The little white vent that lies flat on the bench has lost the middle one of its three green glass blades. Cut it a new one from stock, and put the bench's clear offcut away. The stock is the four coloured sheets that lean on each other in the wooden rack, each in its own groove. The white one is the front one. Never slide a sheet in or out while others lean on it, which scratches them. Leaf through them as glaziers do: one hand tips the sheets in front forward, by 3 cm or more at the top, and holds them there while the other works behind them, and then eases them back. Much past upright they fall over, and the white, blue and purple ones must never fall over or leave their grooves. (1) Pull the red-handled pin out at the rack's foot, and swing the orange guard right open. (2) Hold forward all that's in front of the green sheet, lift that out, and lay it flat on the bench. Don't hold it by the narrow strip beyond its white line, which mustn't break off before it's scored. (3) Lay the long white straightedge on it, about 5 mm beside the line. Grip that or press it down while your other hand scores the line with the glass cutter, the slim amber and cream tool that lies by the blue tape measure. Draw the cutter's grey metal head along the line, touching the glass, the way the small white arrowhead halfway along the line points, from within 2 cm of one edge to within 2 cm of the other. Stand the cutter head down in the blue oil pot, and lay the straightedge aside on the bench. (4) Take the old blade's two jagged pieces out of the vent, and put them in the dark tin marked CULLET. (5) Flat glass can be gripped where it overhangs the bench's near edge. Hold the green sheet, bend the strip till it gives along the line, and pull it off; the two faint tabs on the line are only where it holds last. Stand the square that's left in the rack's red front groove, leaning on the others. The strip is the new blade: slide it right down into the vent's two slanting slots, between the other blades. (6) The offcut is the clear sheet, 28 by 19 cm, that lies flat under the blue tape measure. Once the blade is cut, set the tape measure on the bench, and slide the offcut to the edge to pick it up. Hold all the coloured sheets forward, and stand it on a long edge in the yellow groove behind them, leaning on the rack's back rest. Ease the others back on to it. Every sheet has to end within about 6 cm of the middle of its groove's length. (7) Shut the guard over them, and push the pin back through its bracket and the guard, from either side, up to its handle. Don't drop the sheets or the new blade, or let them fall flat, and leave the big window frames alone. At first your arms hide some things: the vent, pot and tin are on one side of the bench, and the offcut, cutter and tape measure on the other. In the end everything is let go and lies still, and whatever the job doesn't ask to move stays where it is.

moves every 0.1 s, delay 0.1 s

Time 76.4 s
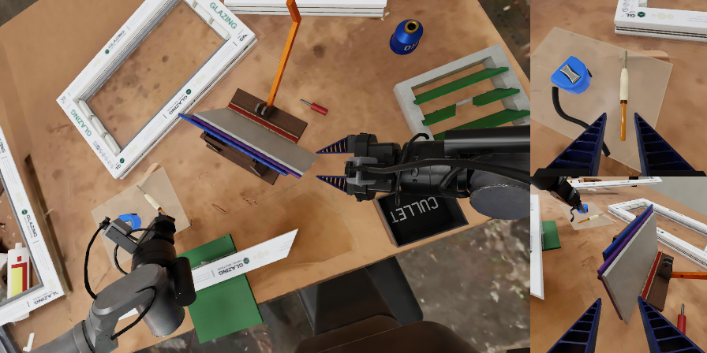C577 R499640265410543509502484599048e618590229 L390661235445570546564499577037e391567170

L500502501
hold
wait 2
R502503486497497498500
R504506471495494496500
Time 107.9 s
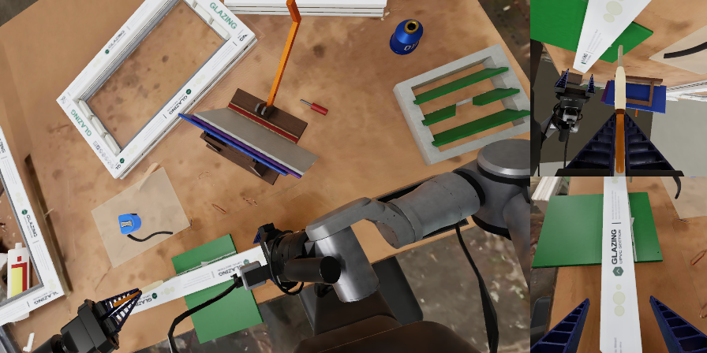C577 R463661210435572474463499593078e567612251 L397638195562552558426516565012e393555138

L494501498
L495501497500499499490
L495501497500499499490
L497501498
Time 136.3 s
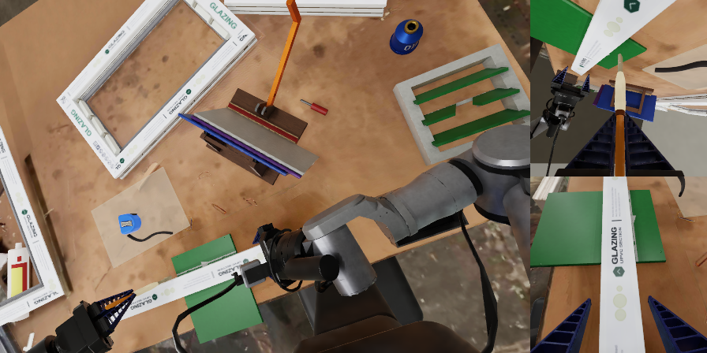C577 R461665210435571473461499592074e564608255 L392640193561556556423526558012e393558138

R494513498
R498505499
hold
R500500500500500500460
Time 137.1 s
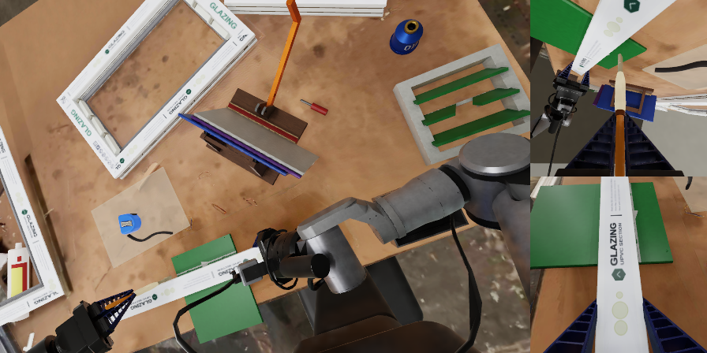C577 R459669209435571473461499592053e562610253 L392640193561556556423526558012e393558138

R500500500500500500460
L501506500
L501511500
L501511501
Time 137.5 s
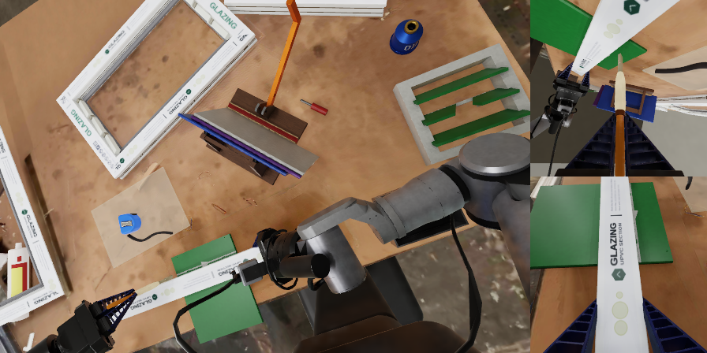C577 R459669209435571473461499592053e562610253 L392641193561556556423526558012e393559138

L500509501
L500507501
L500506500
L500506500
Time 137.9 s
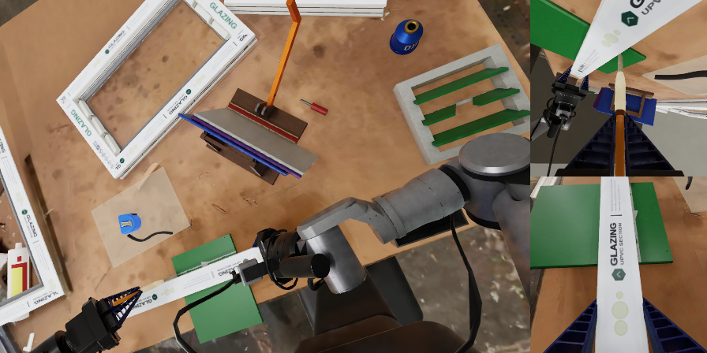C577 R459669209435571473461499592053e562610253 L393645193561556556423526558012e393562138

L500507500
L500507500e499502505
L500505500e499500505
L500502500
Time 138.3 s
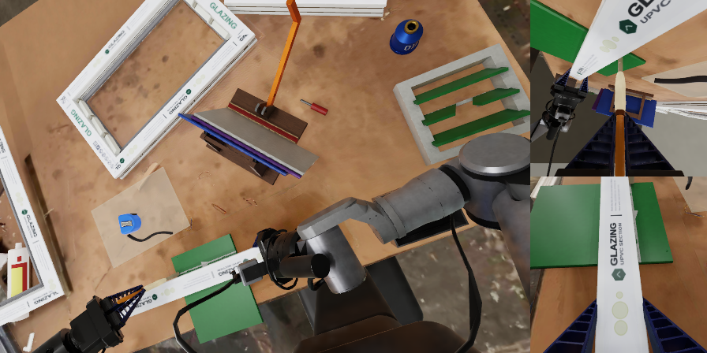C577 R459669209435571473461499592053e562610253 L393647193561556556423526558012e393564139

L499502499
L499502499
L499502499
L499502499
L499502499
L499502499
L499502499
L503502500
L507503501
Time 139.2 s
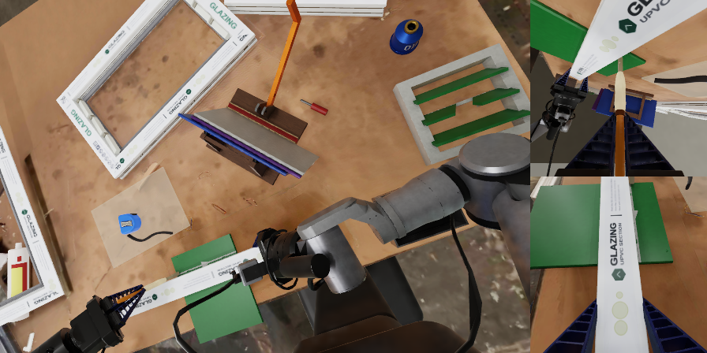C577 R459669209435571473461499592053e562610253 L393647193561556556423526558012e393564139

L511503502
L513503502
L514503502
L514503502
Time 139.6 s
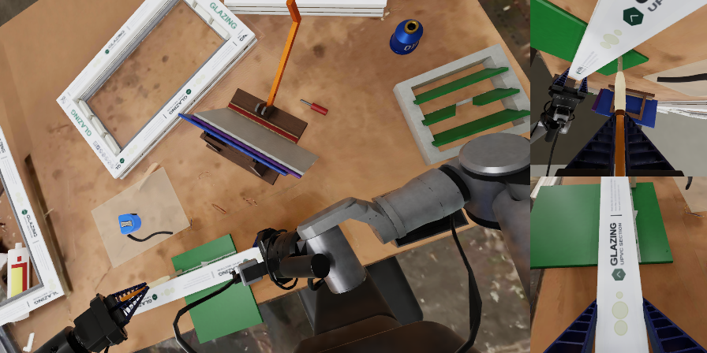C577 R459669209435571473461499592053e562610253 L396647195560556557422525558012e393561139

L513503502
L512503501
L510503500
L510503500
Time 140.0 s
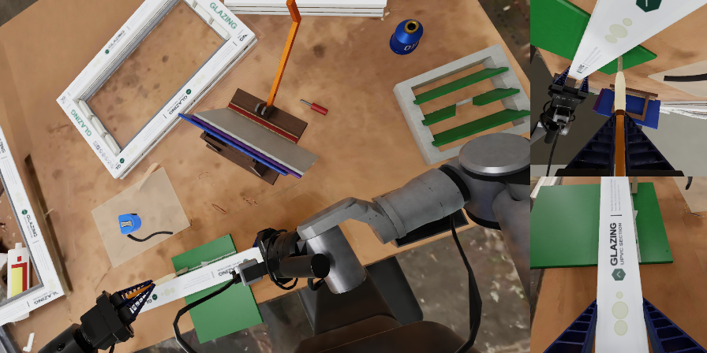C577 R459669209435571473461499592053e562610253 L400647197560556557422525558012e393559139

L510503500
L510503500
L507503499
L505503498
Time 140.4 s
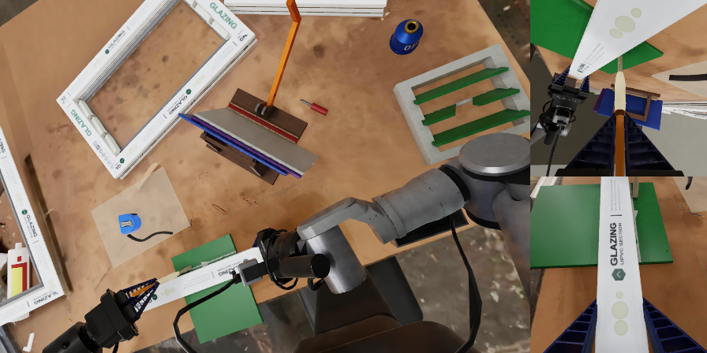C577 R459669209435571473461499592053e562610253 L403647198561556557422525558012e393557139

L503503497
L502503497
L502503497
L502503497
L502503497
L502503497
L502503497
L501499497
L499496497498500501490
L489497493
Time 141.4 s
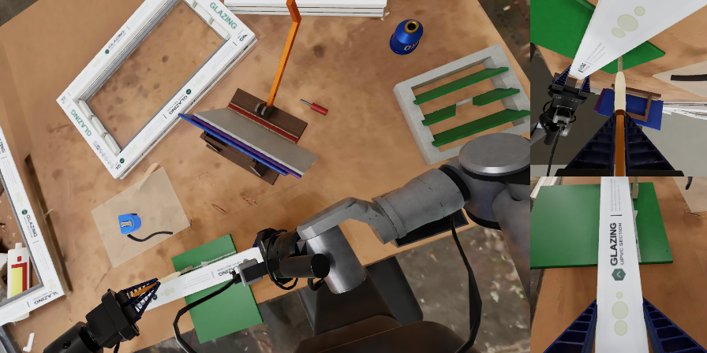C577 R459669209435571473461499592053e562610253 L403647198560557556422526558012e393557139

L482497492
L483499494
L486499495
L488499496
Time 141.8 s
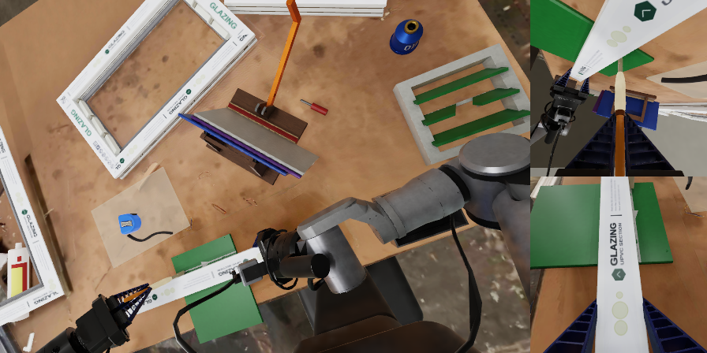C577 R459669209435571473461499592053e562610253 L397646194560558555422526557012e393558139

L489499497
L491499497
L493499498
L494499499
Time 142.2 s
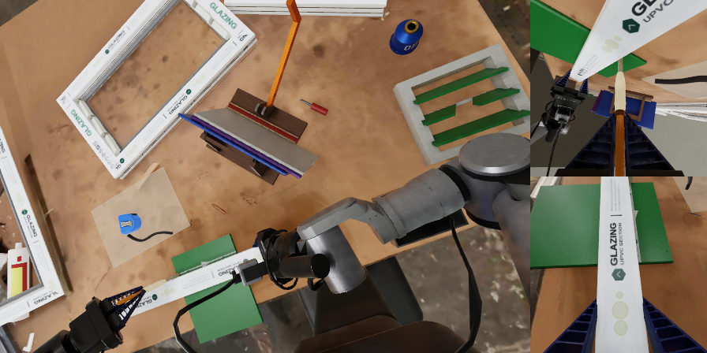C577 R459669209435571473461499592053e562610253 L393647193560558555422526557012e393561139

L498500500
L501502501
L503503501
L503503501
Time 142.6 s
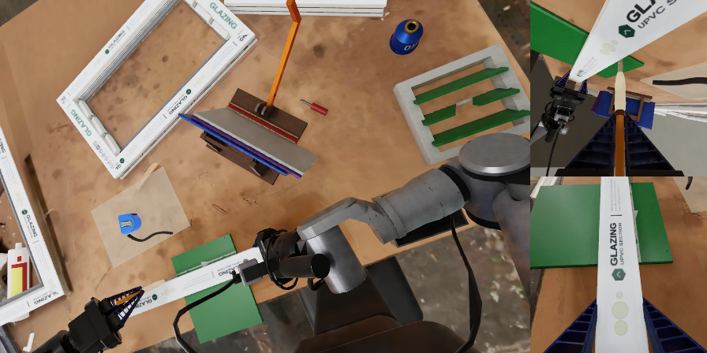C577 R459669209435571473461499592053e562610253 L392647192560558555422526557012e393562139

L502502501
L502502501
L502502501
L502502500
L502502500
L502502500
L502502500
L502502500
L506502501
L509502502501501499490
L512502503
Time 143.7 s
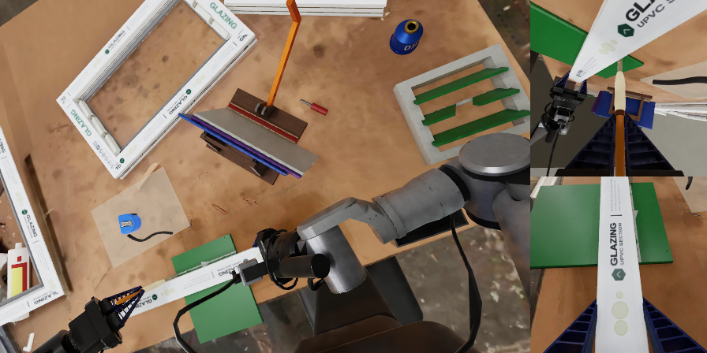C577 R459669209435571473461499592053e562610253 L392647193560558556422525558012e393562139

L514502503
L515503501
L517504500
L519504500
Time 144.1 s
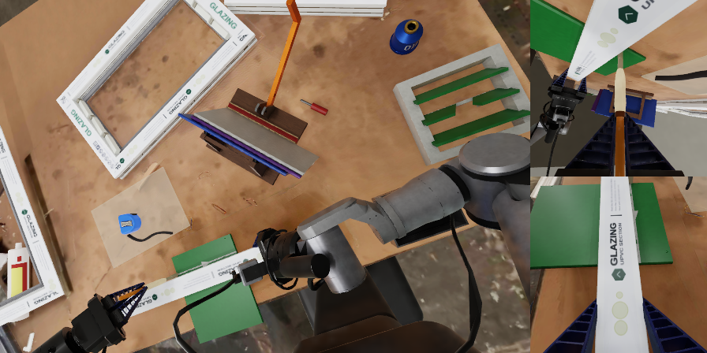C577 R459669209435571473461499592053e562610253 L395646195559557557422523558012e393560139

L520505499
L520506498
L520507497
L519508496
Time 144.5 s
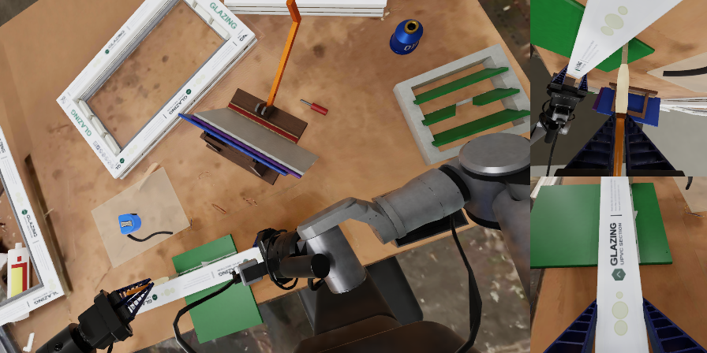C577 R459669209435571473461499592053e562610253 L400645198560556557422523559013e393557139

L516508495
L512508494
L508508493
L507508494
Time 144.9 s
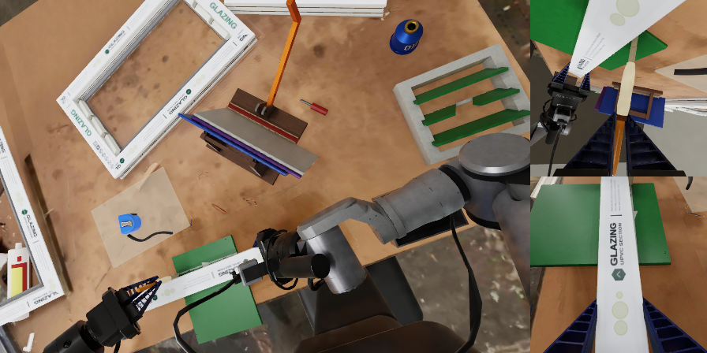C577 R459669209435571473461499592053e562610253 L405645200561555557423524559014e393555139

L509508494
L510507495
L509507494
L506507493
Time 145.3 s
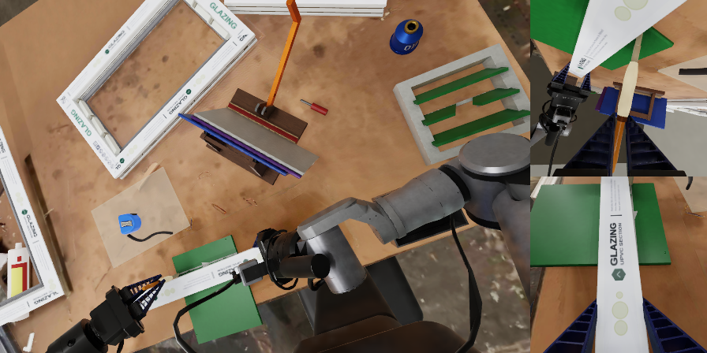C577 R459669209435571473461500592053e562610253 L407646201561555557423524559015e393555139

L504507493
L503507493
L503507492
L502507492
L502507493
L502507493
L502507492
L498502495
L495497499
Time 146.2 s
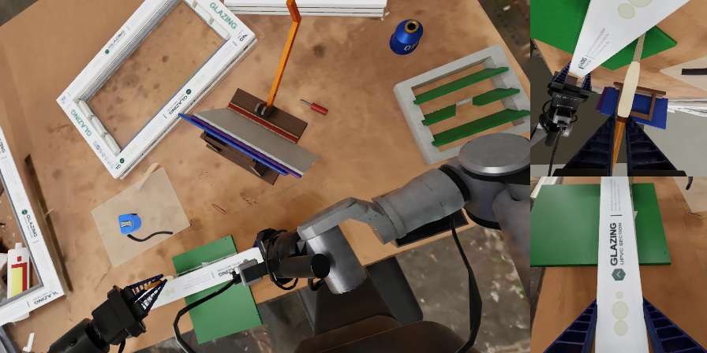C577 R459669209435571473461499592053e562610253 L408646201561555557423524559015e393554139

L492491501
L490484504
L491479506
L492477507
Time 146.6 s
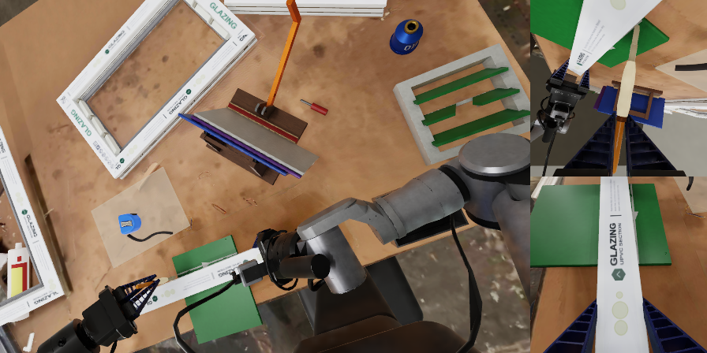C577 R459669208435571473461499592053e562610253 L405642201561557556423526558013e393552140

L496485505501500500490
L499494503501500500490
L501498500500500500490
hold
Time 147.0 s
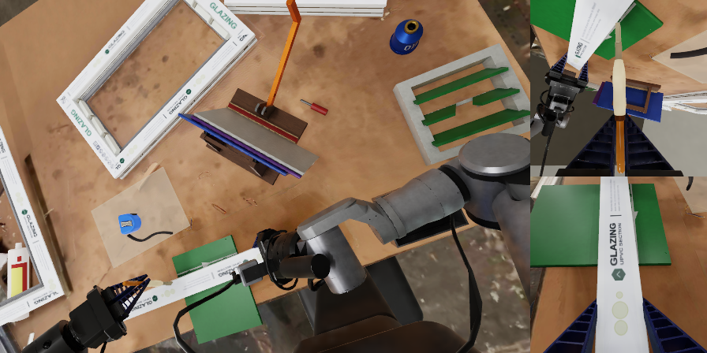C577 R459669209435571473461499592053e562610253 L403638203560557556423525558011e394549140

hold
hold
hold
L498500499501492498490
R500501499500501500490 L495501498502484496490
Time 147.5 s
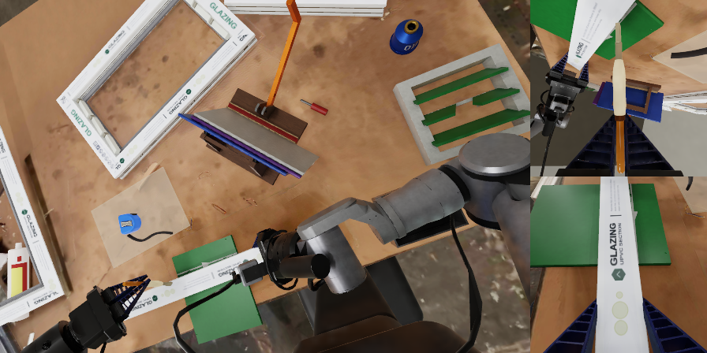C577 R459669209435571473461499592053e562610253 L403637203559556558421525556011e394548140

R500501498 L495504493501482496490
R501500497500501500490 L495504494501482496490
R501500497 L495504494501482495490
R501500496499501500490 L495504494501482495490
